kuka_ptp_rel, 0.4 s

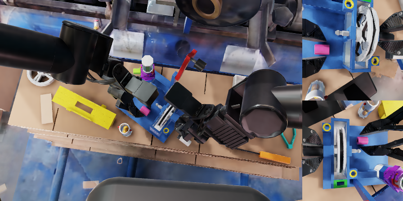R joints 85 -141 -58 -126 -107 37 -34, 289 -47 8, 14 26 -96, 88 -48 0, 20. L joints 83 143 44 -106 38 11 -30, 324 77 -39, -18 -38 -91, -90 44 0, 31. Camera 148 24 773, 25 4 -97, 16 -99 0

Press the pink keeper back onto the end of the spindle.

R: GRIP(6.9)
L: PTP_REL {A1 0.15, A2 0.49, A3 0.01, A4 1.08, A5 -0.85, A6 -1.37, A7 -1.49}
L: GRIP(8.2)
